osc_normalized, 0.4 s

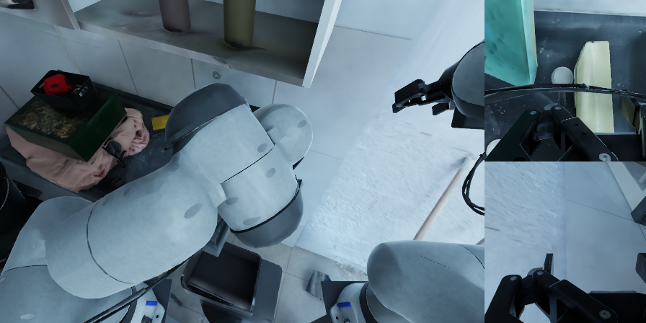R 345 -364 541, 47 2 -88, 2 100 3, 88. L 572 -2 161, 38 -14 -91, -35 -94 0, 59. Camera -93 30 888, 63 -2 -78, 0 -100 2

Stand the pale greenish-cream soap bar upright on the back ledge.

[0.000, 0.000, 0.000, 0.000, 0.000, 0.000, -1.00, 0.000, -0.002, 0.001, 0.000, 0.000, 0.000, 0.56]
